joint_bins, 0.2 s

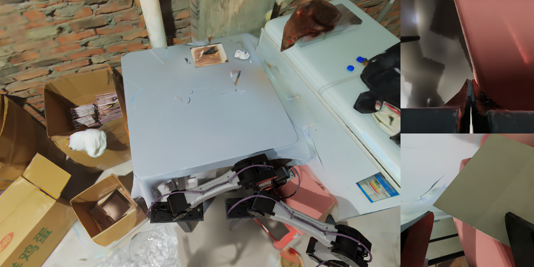R joints -122 172 72 50 -66 34, -48 -537 490, 64 -70 -31, -31 14 -94, 84. L joints -72 167 91 22 -3 -3, 159 -329 433, 23 -53 -81, -93 -36 -2, 0. Camera -160 48 1639, 48 -1 -88, -5 -100 -2

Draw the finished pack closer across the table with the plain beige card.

129 126 122 136 128 114 249 128 128 128 128 128 128 0
